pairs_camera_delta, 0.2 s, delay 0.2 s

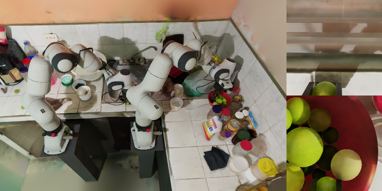R 557 31 1380, -8 76 64, -49 53 -69, 24. L -128 61 1442, 0 63 78, 100 -4 4, 28. Camera 1189, 0 -62 -78

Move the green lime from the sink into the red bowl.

R: position x=+12 y=+8 z=+13 rotation rx=-0.5 ry=+2.0 rz=+1.0 grip=+16 | L: position x=-2 y=-1 z=+0 grip=+34
